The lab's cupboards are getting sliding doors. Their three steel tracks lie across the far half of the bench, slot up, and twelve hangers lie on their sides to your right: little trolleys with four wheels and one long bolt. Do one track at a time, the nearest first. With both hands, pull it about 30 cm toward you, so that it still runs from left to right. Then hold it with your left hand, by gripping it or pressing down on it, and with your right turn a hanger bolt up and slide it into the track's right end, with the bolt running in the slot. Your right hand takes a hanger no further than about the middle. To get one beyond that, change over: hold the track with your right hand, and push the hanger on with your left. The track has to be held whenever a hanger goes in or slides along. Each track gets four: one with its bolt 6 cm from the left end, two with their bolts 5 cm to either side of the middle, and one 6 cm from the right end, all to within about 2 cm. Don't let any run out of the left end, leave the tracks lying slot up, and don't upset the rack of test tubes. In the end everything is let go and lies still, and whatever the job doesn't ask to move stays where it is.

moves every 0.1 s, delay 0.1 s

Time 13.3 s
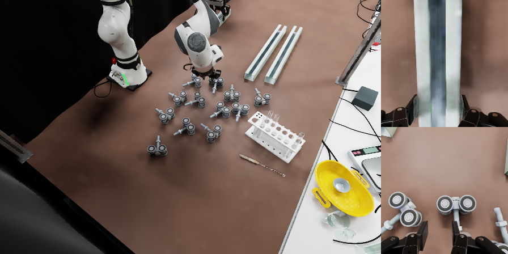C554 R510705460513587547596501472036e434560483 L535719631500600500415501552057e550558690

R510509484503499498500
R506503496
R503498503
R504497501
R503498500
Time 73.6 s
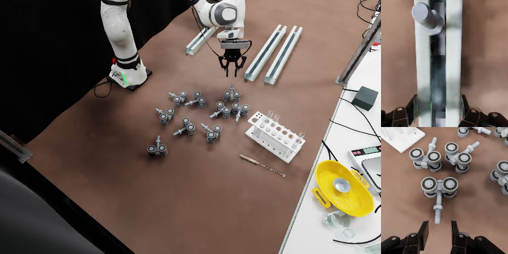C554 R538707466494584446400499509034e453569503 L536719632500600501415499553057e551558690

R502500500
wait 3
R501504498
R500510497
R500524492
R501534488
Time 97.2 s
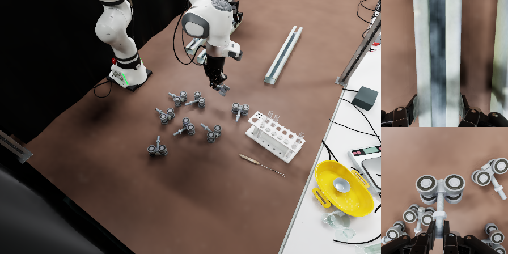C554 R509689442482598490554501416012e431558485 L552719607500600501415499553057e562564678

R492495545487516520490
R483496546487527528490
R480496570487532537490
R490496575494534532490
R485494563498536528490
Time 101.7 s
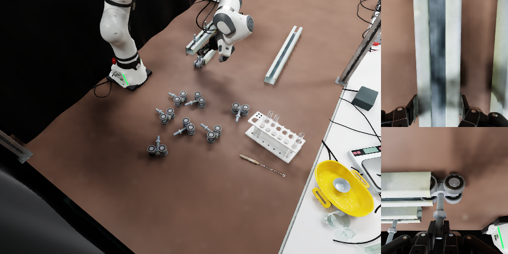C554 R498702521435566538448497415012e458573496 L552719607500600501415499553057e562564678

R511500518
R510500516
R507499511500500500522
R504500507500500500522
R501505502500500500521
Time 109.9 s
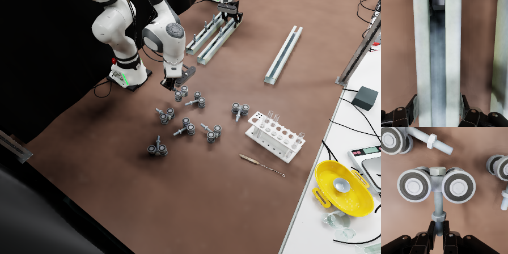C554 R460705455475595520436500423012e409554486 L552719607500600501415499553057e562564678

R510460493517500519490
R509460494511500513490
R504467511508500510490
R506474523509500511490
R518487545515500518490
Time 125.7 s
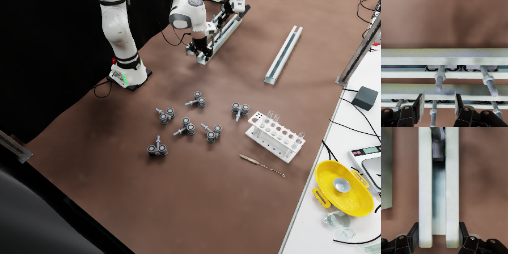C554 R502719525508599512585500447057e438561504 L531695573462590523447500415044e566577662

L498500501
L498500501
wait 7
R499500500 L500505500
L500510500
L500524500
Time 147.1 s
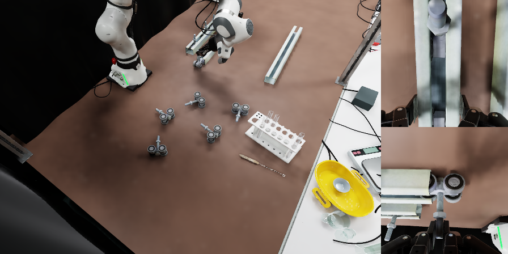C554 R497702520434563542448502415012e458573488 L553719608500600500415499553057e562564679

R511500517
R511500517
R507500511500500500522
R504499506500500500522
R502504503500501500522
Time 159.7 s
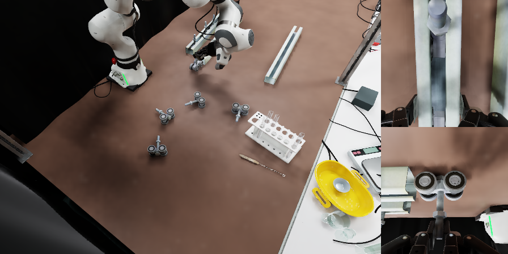C554 R492702513428554543448497415012e459579468 L553719608500600500415499553057e562564679

R504502504
R505502507
R505501508
R505501506
R502501502
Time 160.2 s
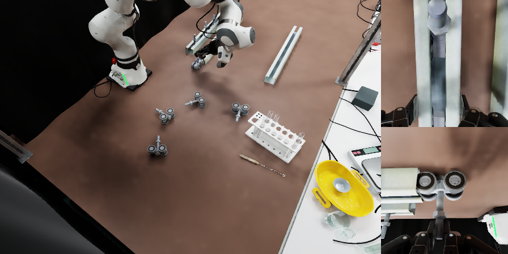C554 R494702516428554543448497415012e461580469 L553719608500600500415499553057e562564679

hold
hold
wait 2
R502500502
R503500504
R507500510
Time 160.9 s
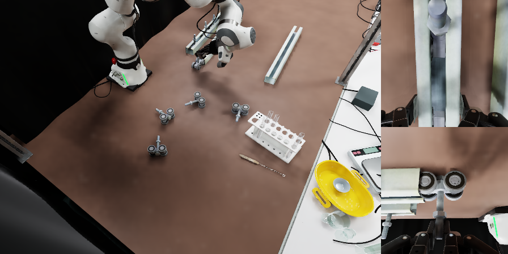C554 R494702517428554543447497415012e462581469 L553719608500600500415499553057e562564679

R509500515
R512501519
R512500518
R512500517
R512500517
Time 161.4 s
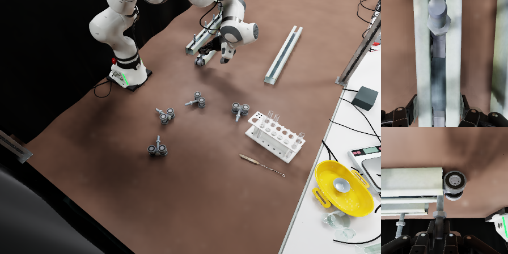C554 R500702526428554543447498415012e465584471 L553719608500600500415499553057e562564679

R512500519
R512500519
R512500517
R511500515
R507500509500501500522
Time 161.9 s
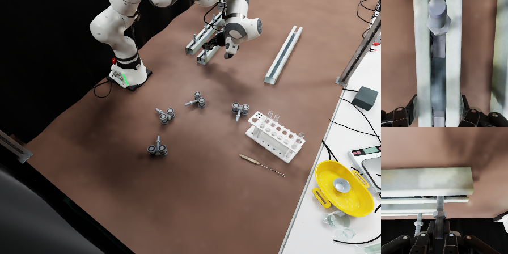C554 R505702534428554543447497415012e468587473 L553719608500600500415499553057e562564679

R503499505500501500522
R500499500500500500521
R500501499499500500512
R500502499
R500503499
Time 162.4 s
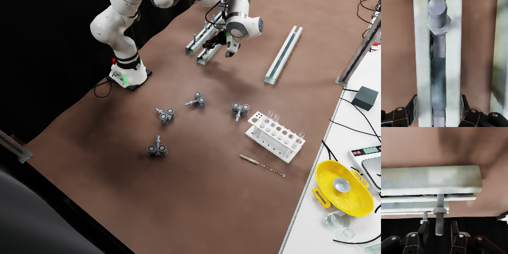C554 R506701536428554544446497416034e469588473 L553719608500600500415499553057e562564679

R500503499
R500503499
R500502500
hold
hold
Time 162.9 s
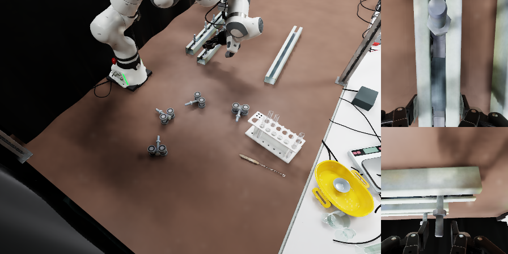C554 R506702536428554543447497415034e469588474 L553719608500600500415499553057e561564679

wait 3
R499494500 L500500500500500500515
R499489499 L500499500500500500515
R499478498 L500495500500500500515
R500471497500499500500 L499493503501500500508
R515480488497491494500 L498477504
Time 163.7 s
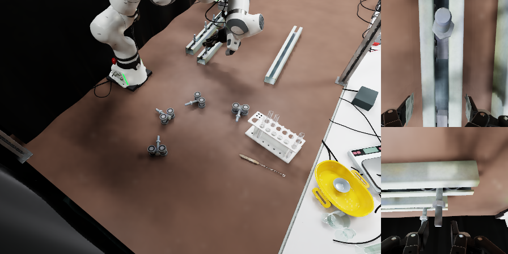C554 R506695535428555542448497415034e468586475 L553717607500600500415501553072e558562684

R530492480494484489500 L499461504
R548500470492475483540 L499451505
R557501463493470480540 L497453505
R563500458494468477539 L503470500
R561500459497468478529 L510484497
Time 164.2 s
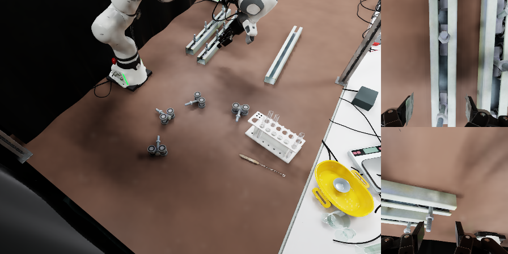C554 R531694519441580504491498400056e470586480 L553694607501600499415501553072e549556697

R560502460501469477520 L531499485
R561502460504469477510 L548504475
R560500459507469477500 L562506467
R558500460509468478500e490492483 L561506465
R558505461513468479500e494501476 L560503465
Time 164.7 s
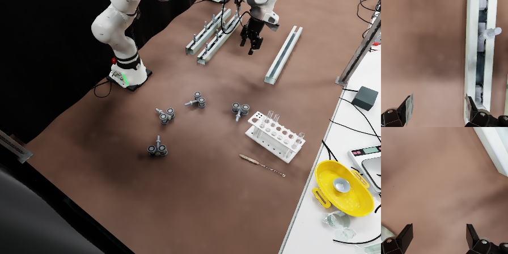C554 R565694499483598489548499412076e469587477 L578693594500600499415501553072e559559690

R559508462515468481500 L561503466501499500500
R556517465517471484500 L562506466
R554523468517473487500 L561507465
R535521482512482492500 L561506465
R519514492506491497500 L562506465
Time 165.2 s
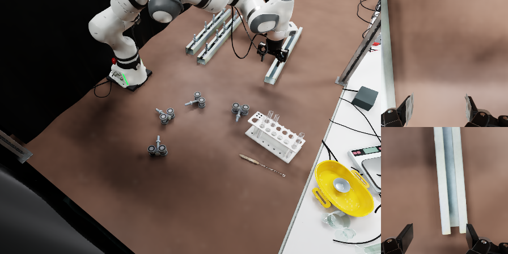C554 R592704481510598515584500446076e471597463 L611693576501600499415501552072e577571677

R505502503501496500500 L561515466
R503498502 L561524465501499501500
L549531472
L537530478
L516520490
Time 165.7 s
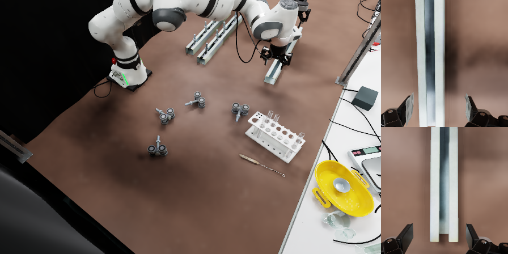C554 R593705482510598517586500449076e473602461 L638701561500600499414501551072e590588665

L505513497
L499508503
L500507503
L501507503
L500507503
L500507503
L500507503
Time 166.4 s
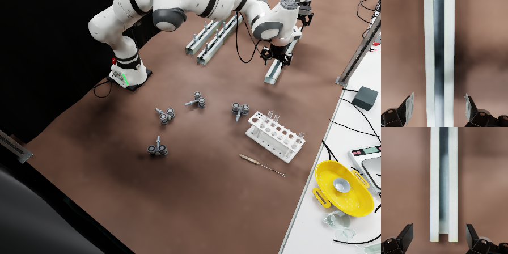C554 R593704482510598517586500449076e473602461 L639703560500600500414500551072e592592662

L500505501
L500503500
hold
hold
hold
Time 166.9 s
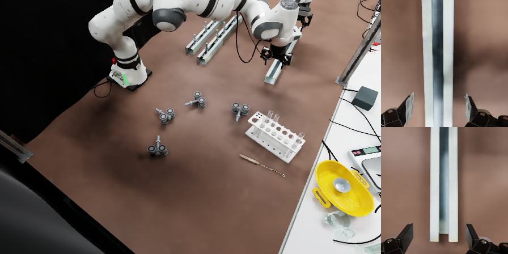C554 R593704482510598517586500449076e473603461 L639705561500600500414500551072e593593662

hold
R502504501 L501504499
R503507502 L502507499
R506520503 L503519498
R508530503 L503529498
R507534502 L502533498
R504530500 L501530498
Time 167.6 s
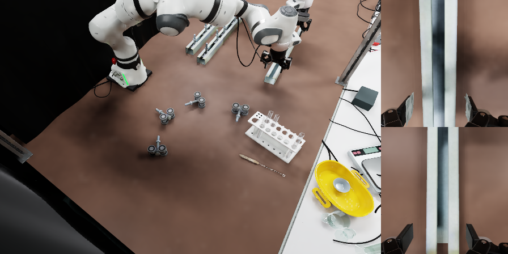C554 R595716484509598518586501449076e476608462 L640716560500600500414500551072e594598660

R501515498499500499460 L501515499500500500460
R501506499500500499460 L500506499501500500460
R501500500500500500460 L500499500501500500462
R500500500500500500468 L499499500501500500472
R500500500500500500474 L500499500500500500473
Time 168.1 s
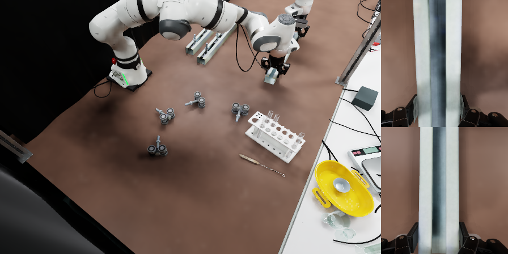C554 R595720483510598518586501449057e477612462 L641720560500600500414500552057e595601658

R500500500499500500474 L500499500500500500473
R500499500499500500474 L500498500500500500473
R500497500 L499496500
R492495505 L492494505
R485493510 L485493510
R469494519 L469493519
R459496525 L460495524
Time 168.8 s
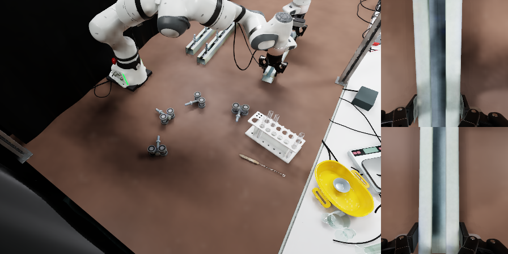C554 R587719489509598517586501449057e474604462 L632719565500600501414499552057e592594661

R452498529500501499490 L453497529
R454497529 L455496528
R455497528 L456495528
R455497528 L456496528
R455497528 L455496528
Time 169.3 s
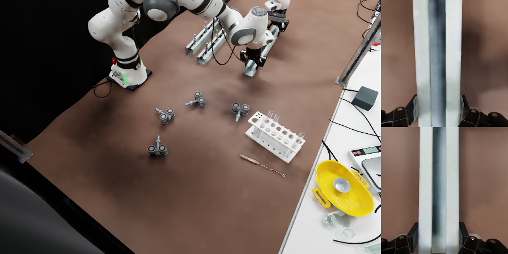C554 R565719502509598517586501448057e466590462 L611719578500600501415499552057e584581667

R455497528 L456496528499500500490
R455497528 L457496528
R455497528 L457496527
R455498527500501499490 L457497527
R456498527 L457497527
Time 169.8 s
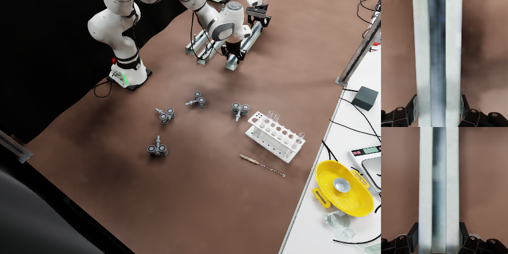C554 R541718517509598517585501448057e458579468 L588719593499600501415499553057e575571673

R466499521e489483520 L468498521
R477500515e493488517 L478499515499500499490
R492502505 L493501506
R498503501 L499502502
R502502498 L503500499
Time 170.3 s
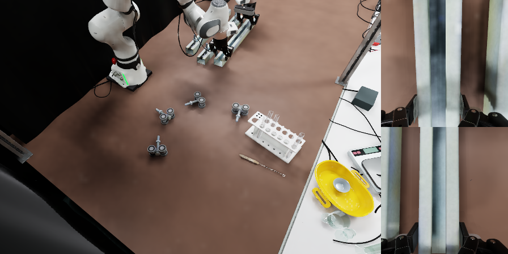C554 R531719524510598517585501448057e455573474 L577720599500600500415500553057e569567676

R501501499 L502499499
hold
hold
hold
hold
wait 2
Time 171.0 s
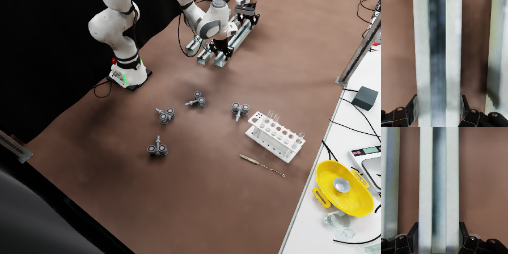C554 R531719524510598517585500448057e455573473 L577720599500600500415500553057e569567676

R500500499500500500516 L500500500
R500500499500500500516 L500501500
R500495499500500500516 L499501500
R500490500500500500508
R499471500
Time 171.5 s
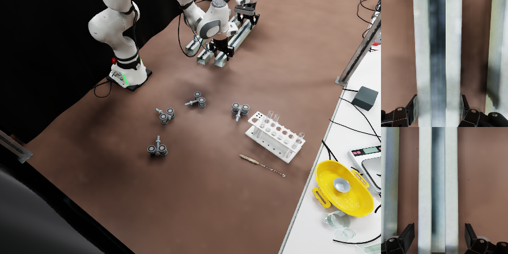C554 R531718523510598517585500447073e452571474 L577720599500600500415500553057e569567676

R498457500
R499455487499502500500
R499465476499505501500
R501483454499511502478
R503494438498516503478
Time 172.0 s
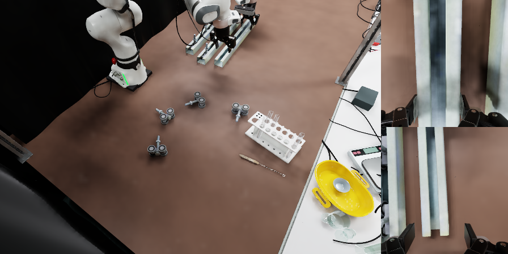C554 R532700513511598514579500439068e440563475 L577720599500600500415500553057e569567676

R505500430497517503482
R506500431498517503492
R506499430498518503500
R506499430498518503500
R506500432498517504500
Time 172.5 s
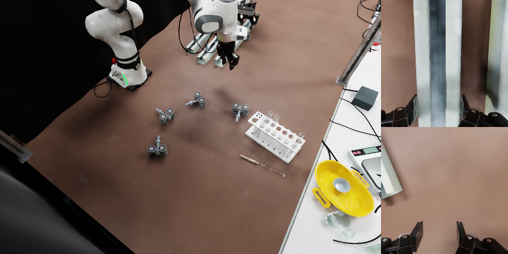C554 R534700475509599506553500415050e437564470 L577720599500600500415500553057e569567676

R507501432498517504500
R508503430498517504500
R508504431499517504500
R507507435499517504500
R507510437499516504500
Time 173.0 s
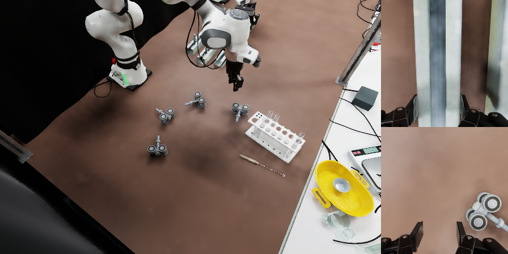C554 R537701438502600501522500402050e439569460 L577720599500600500415500553057e569567676

R505511460499509503500
R505508480500504502500
R503503497
hold
hold
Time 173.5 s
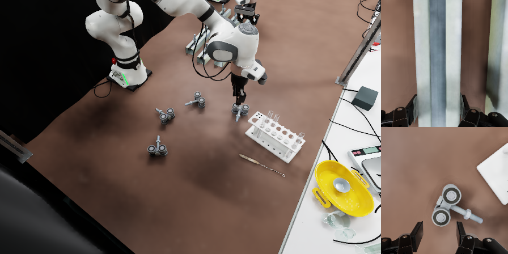C554 R539704427499600500512500401050e443574454 L577720599500600500415500553057e569567676

hold
hold
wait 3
R500503500
R500505500
R500515500
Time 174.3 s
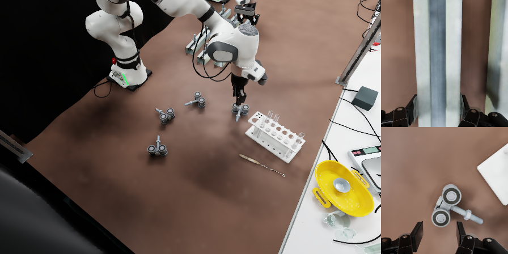C554 R539705427499600500512500401050e444575453 L577720599500600500415500553057e569567676

R499522500
R500525500
R500522500
R501511499500500499460
R501505500500500499460
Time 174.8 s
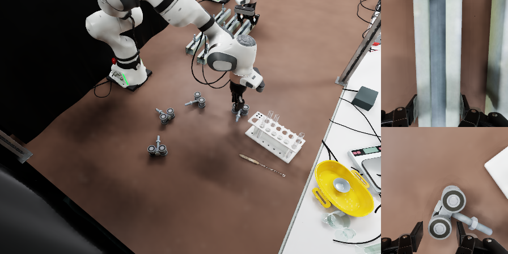C554 R539716427500600501512501401047e446579450 L577720599500600500415500553057e569567676

R500499499499500500460
R499499500500500500464
R499499500500501500464
R499499500500501500464
hold
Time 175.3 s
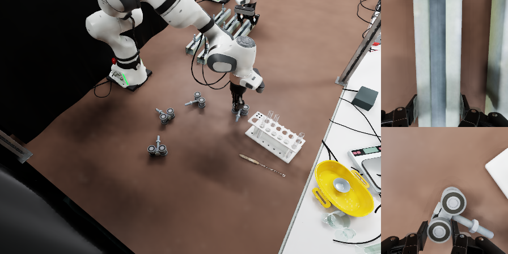C554 R539716427500600500512500401036e447579450 L577720599500600500415500553057e569567676

R498499501
R498498502
R492498509
R487498515
R481498522
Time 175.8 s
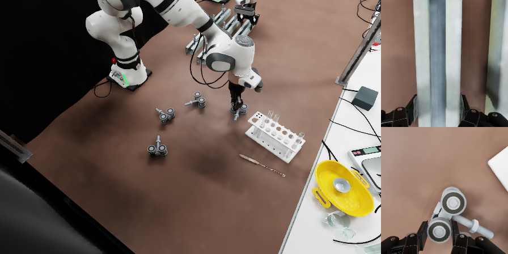C554 R536716430499600500512500401036e445577452 L577720599500600500415500553057e569567676

R479498523
R480498522
R482498520
R490498513
R496499507
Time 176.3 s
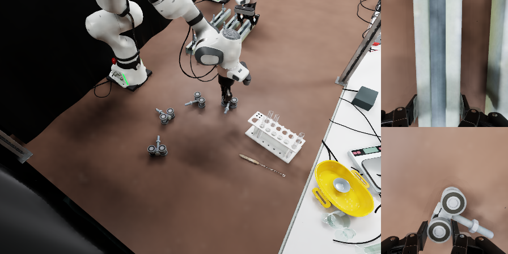C554 R526715440500600500512500401036e441572456 L577720599500600500415500553057e569567676

R500499501
hold
hold
R502499501
R502499501
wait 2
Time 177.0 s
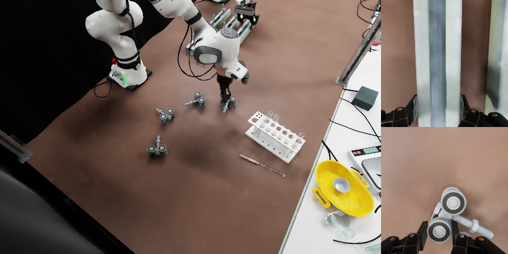C554 R526715441500600500512500401036e441571457 L577720599500600500415500553057e569567676

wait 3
R500499500500500500514
R500499500500500500512
R500498500500500500512
R499497500500500501505
R498488500
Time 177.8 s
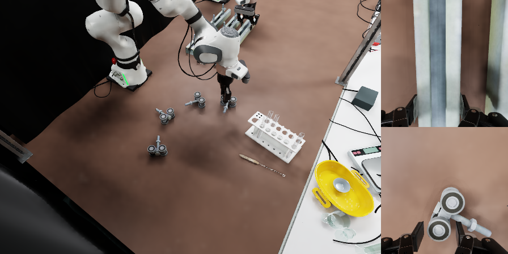C554 R526713440500600500512500401048e439569459 L577720599500600500415500553057e569567676

R499478500
R499479499500497499500
R498488499501495498500
R497500490503483492488
R498503480504470487488
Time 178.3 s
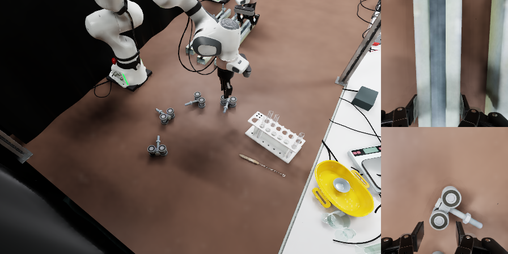C554 R527706439504600501525500403044e435567459 L577720599500600500415500553057e569567676

R496505477507467486492
R498504486507477490500
R502501487508476490500
R502500491505479492500
R499502482511472491500
